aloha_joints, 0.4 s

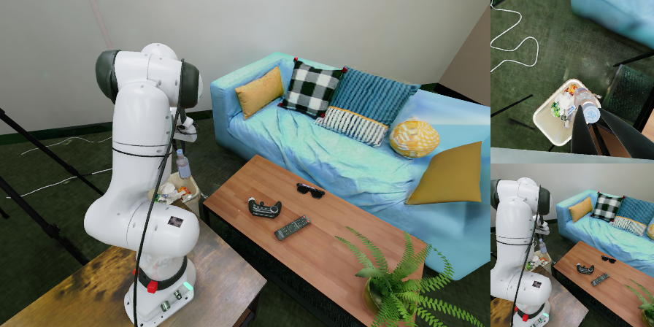R joints 30 30 22 -116 -17 143 80, 374 471 121, -1 1 -100, 45 -89 -1, 32. Camera -40 -334 873, 54 47 -70, 67 -75 2
[0.517, 0.523, 0.380, -2.020, -0.292, 2.504, 1.395, 0.37]

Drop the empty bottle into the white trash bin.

[0.541, 0.548, 0.366, -1.981, -0.307, 2.485, 1.418, 0.00]
